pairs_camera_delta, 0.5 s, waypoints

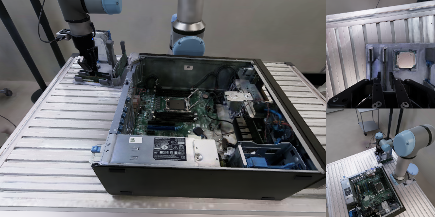R -304 -163 735, -4 69 72, 14 -71 69, 24. Camera 468, 4 -69 -72

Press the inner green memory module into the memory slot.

position x=+1 y=+4 z=+3 rotation rx=+0.0 ry=+0.0 rz=-0.1 grip=-1
